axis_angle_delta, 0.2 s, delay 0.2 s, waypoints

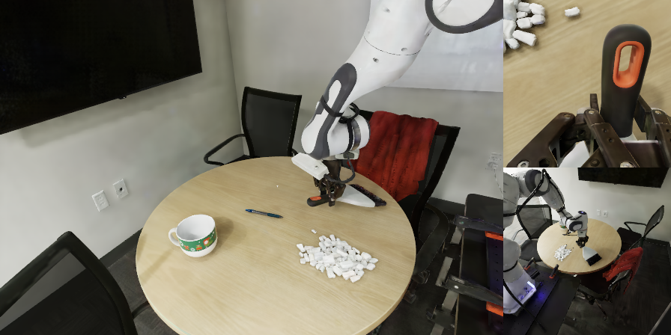R 559 -172 62, -2 3 -100, 87 -50 -4, 39. Camera 296 573 640, 53 -69 -49, -82 -56 -10

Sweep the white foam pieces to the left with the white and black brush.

position: 0.8 0.2 -3.6; rotation: -0.41 -0.86 0.31 1.3; gripper: 0.0
